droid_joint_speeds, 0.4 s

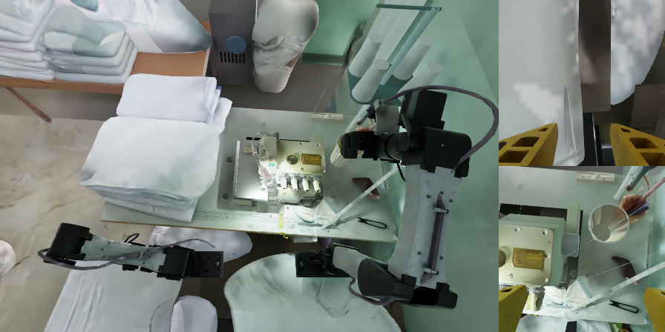R joints -12 76 98 -83 -5 -11, 277 -267 634, 49 -1 -87, 1 -100 1, 94. L joints 82 152 37 21 0 1, 24 407 77, -1 -8 -100, 99 -17 0, 40. Camera -26 46 1184, 40 -1 -91, 0 -100 2

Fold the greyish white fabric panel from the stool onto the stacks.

[0.00, 0.00, 0.00, 0.00, 0.00, 0.00, 0.00, 0.00, 0.16, 0.08, 0.08, 0.00, 0.00, 0.57]
